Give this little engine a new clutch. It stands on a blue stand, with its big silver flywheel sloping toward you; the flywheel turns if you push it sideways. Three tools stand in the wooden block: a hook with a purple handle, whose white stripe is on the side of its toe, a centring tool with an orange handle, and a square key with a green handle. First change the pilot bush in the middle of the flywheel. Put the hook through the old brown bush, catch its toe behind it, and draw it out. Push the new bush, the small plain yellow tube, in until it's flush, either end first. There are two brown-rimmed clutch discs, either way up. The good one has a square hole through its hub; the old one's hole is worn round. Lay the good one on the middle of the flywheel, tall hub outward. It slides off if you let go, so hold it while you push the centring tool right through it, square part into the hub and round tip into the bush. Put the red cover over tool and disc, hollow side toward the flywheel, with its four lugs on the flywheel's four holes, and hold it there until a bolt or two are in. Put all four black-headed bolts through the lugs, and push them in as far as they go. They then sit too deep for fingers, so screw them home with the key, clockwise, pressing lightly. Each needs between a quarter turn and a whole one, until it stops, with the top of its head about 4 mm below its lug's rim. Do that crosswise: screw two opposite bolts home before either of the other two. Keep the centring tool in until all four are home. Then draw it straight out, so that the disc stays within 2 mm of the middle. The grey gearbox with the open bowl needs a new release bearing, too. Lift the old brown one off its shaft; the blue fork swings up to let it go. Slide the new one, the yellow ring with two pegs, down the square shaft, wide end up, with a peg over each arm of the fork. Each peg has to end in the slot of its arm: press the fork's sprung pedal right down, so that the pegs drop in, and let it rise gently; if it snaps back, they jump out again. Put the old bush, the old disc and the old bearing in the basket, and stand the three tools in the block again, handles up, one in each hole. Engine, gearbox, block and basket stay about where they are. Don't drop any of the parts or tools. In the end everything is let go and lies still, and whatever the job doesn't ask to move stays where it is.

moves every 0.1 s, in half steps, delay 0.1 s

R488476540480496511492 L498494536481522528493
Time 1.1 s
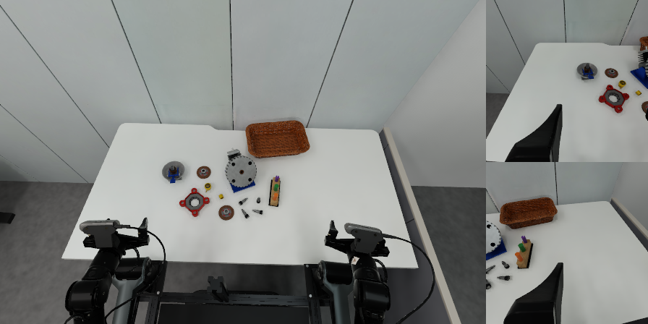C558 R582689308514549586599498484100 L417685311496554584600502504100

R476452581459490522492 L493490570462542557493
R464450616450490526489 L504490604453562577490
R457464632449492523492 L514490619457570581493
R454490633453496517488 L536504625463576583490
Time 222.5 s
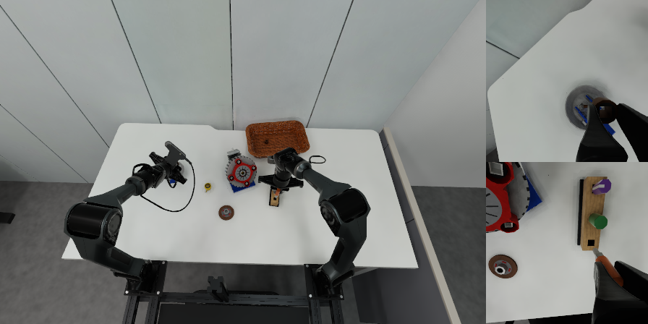C558 R537730354497600500599503489016 L437719380509574567566546441028

R501520505 L588454449556600554490
R501516505 L588456445559598553490
R501514505 L590458441560598552490
R501512505 L591460440563598551490
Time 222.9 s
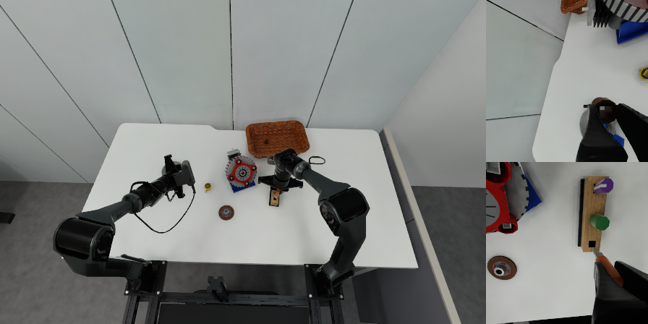C558 R537730354497600500599503489016 L451714371531558576512577437028

R502512504 L590464437565596547490
R502510504 L586468437567594544490
R501506503 L581472436566594541490
L573474439569592536490
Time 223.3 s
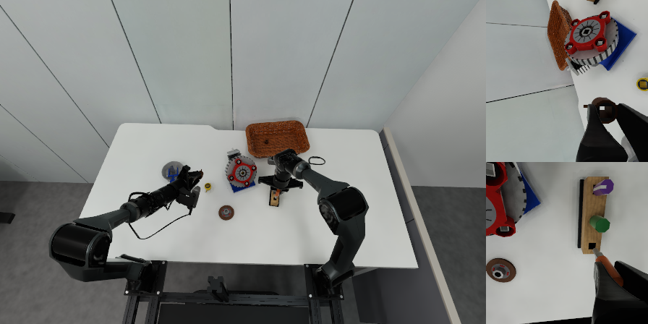C558 R537732354497600500599503488016 L465710360559543569464590475028

L568482440569590533490
L558490444569586529490
L548492449570584523490
L531490472550558513490
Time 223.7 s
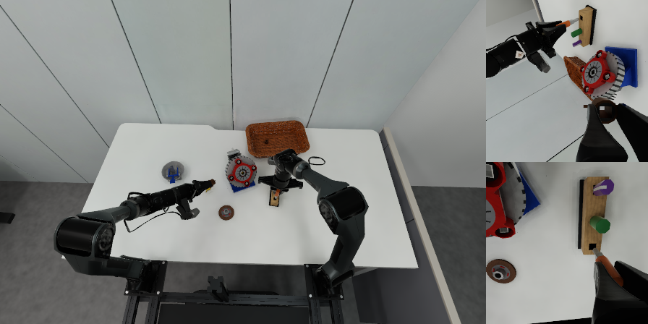C558 R537732354497600500599503488016 L475708350582534547450581530028

L517488487527530505490
L505490499512510500490
L501492505
L501492505
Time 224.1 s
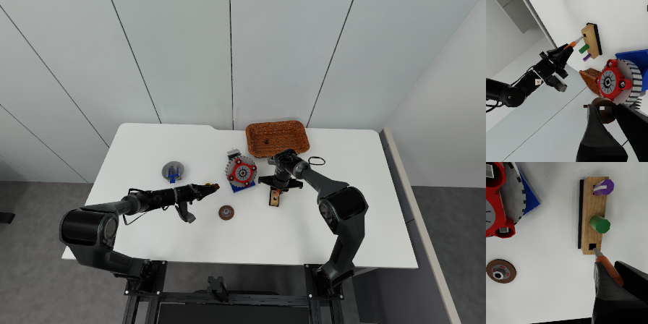C558 R537732354497600500599503488016 L476708348587531539453576545028

L501494505
L501494505
L501496505
L501498503
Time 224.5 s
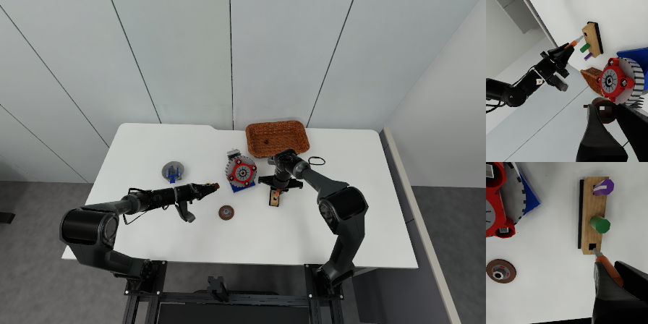C558 R537732354497600500599503488016 L477707348587530539453575547028

hold
hold
hold
R498502499500510500490
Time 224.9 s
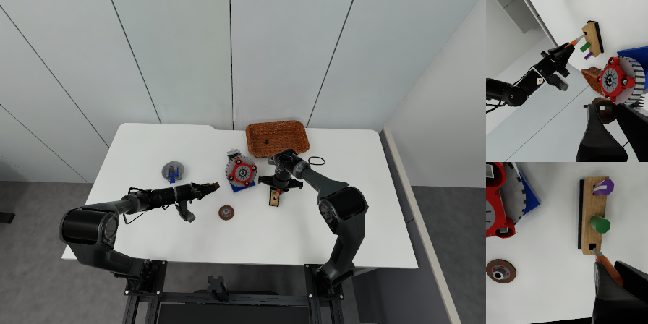C558 R537732354497600500599503488016 L477707349587530539453575547028

R494504499500518500490
R494508499500526500490
R491508499500528500490
R496512500500518500490
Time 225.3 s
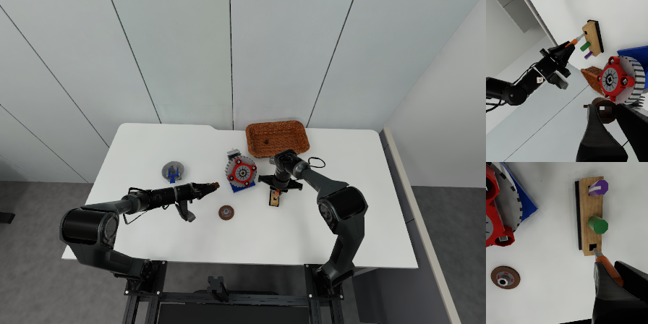C558 R537733355498600500597502475016 L477707349587530539453575547028

R497516501500510500490
R497516501
R498516499
R498516499
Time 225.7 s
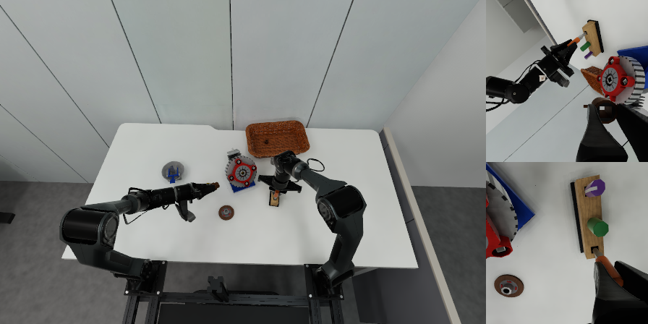C558 R536735355498600500596502471016 L477707349587530539453575547028

R500516500
R499516502
R497516501
R497516501
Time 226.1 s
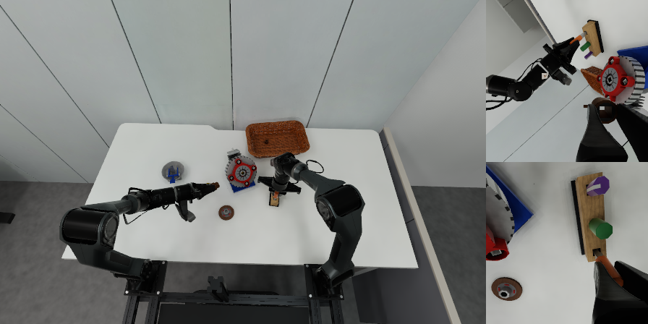C558 R536738355498600500596502471016 L477707349587530539453575547028

R500516500
R500516500
R500516500
R499516502
